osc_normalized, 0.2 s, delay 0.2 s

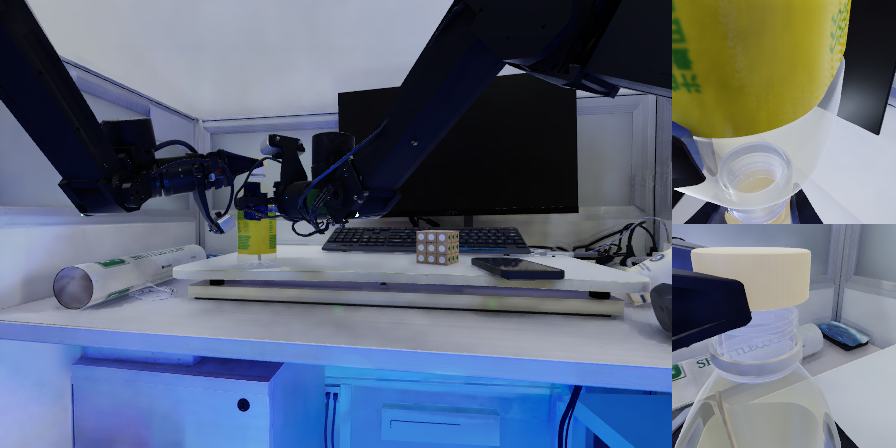R 588 110 163, 67 74 0, 74 -67 0, 58. L 584 115 229, 46 -86 19, 88 47 0, 31. Camera -27 -11 145, 100 -2 -3, -2 -100 -1

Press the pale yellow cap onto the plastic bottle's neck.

[0.000, 0.000, 0.000, 0.000, 0.000, 0.000, -0.16, -0.003, 0.002, -0.018, 0.000, 0.000, 0.000, 1.00]
